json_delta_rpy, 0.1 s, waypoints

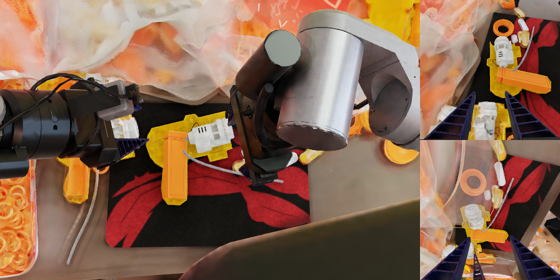R 272 -51 124, 0 17 -99, -100 1 0, 65. L 346 82 73, 0 -70 -72, -100 -1 0, 49. Camera 154 20 915, 17 -4 -98, -24 -97 0

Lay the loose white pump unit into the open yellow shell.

{"right": {"position": {"x": -2.4, "y": -1.2, "z": 2.5}, "rotation": {"roll": 0.6, "pitch": 0.2, "yaw": 0.1}}, "left": {"position": {"x": -1.4, "y": 3.7, "z": 10.6}, "rotation": {"roll": -0.1, "pitch": -0.2, "yaw": -0.8}, "grip": 0.54}}
